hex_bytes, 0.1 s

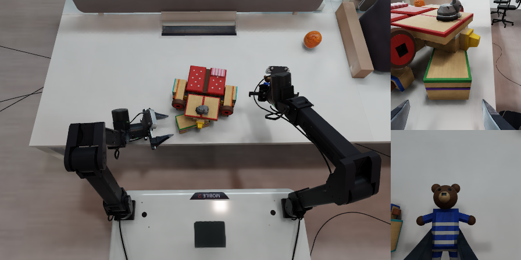R 285 781 470, 4 72 69, 100 0 -5, 28. L -104 866 355, 93 26 27, 28 0 -96, 82. Camera 907, 1 93 36, 100 -1 0

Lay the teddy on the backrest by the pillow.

8097A380180A801803FFF800800800800800800105
